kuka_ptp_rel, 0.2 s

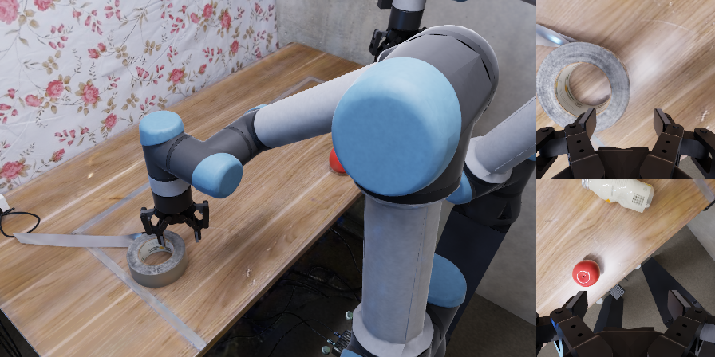R joints -205 -116 116 -90 -89 18, 337 -254 297, 0 1 -100, -68 -74 -1, 85. L joints -179 -81 118 -127 -90 43, 475 398 103, 0 1 -100, -66 -75 -1, 62. Camera -64 775 824, 47 -59 -66, -78 -63 1

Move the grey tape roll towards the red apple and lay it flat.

L: PTP_REL {A1 0.46, A2 1.19, A3 -0.47, A4 -0.72, A5 0.00, A6 0.47}
L: GRIP(62.0)
